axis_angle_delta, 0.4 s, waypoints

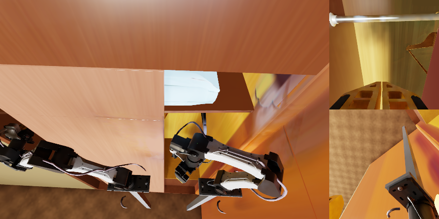R 47 -61 147, -15 4 -99, 76 -64 -14, 94. L 218 734 198, 100 -6 0, -6 -100 -1, 0. Camera -171 42 985, 54 2 -84, 5 -100 0

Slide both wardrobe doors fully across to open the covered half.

right position: 0.0 0.0 0.0; rotation: -0.74 -0.23 -0.64 0.1
left position: 1.7 1.7 -0.5; rotation: -0.76 0.11 0.65 1.9
